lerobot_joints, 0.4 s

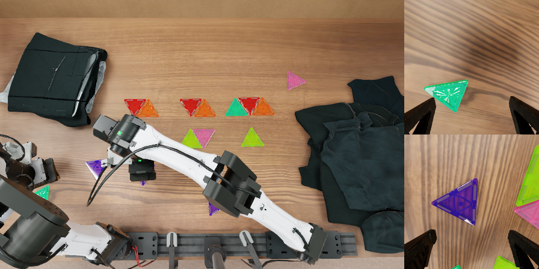R joints 62 145 134 -78 -2 -33, 229 186 51, -3 2 -100, 100 7 -3, 85. L joints 52 98 62 -55 0 31, 174 477 55, -1 -2 -100, 37 -93 2, 85. Camera 26 28 899, 32 0 -95, -1 -100 0
{"right_j1.pos": 62.5, "right_j2.pos": 145.4, "right_j3.pos": 134.0, "right_j4.pos": -78.0, "right_j5.pos": -2.1, "right_j6.pos": -32.6, "right_grip.pos": 92, "left_j1.pos": 52.0, "left_j2.pos": 98.4, "left_j3.pos": 62.0, "left_j4.pos": -54.8, "left_j5.pos": 0.0, "left_j6.pos": 30.9, "left_grip.pos": 92}

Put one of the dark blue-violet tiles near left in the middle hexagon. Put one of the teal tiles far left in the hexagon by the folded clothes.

{"right_j1.pos": 65.6, "right_j2.pos": 147.3, "right_j3.pos": 138.0, "right_j4.pos": -80.1, "right_j5.pos": -0.8, "right_j6.pos": -28.4, "right_grip.pos": 93, "left_j1.pos": 59.2, "left_j2.pos": 99.0, "left_j3.pos": 62.8, "left_j4.pos": -54.5, "left_j5.pos": -0.6, "left_j6.pos": 49.8, "left_grip.pos": 93}
